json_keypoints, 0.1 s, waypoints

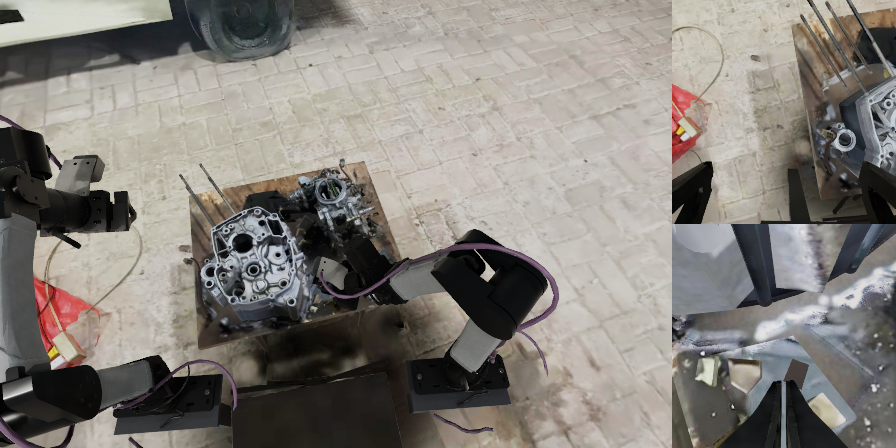R 216 -37 16, 19 65 -73, 95 -30 -2, 2. L 271 360 303, 46 1 -89, 2 -100 0, 90. Camera -118 -36 872, 52 -4 -85, -7 -100 0
{"right": {"points": [193.1, -114.8, 103.7, 205.1, -33.3, 15.8, 226.6, -40.0, 15.4]}, "left": {"points": [216.3, 358.6, 409.6, 272.2, 304.8, 302.9, 270.5, 414.4, 303.1]}}

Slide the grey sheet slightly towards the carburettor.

{"right": {"points": [213.3, -111.7, 104.0, 219.0, -31.0, 14.7, 240.2, -35.5, 14.7]}, "left": {"points": [216.2, 358.6, 409.7, 272.1, 304.8, 303.0, 270.4, 414.4, 303.1]}}
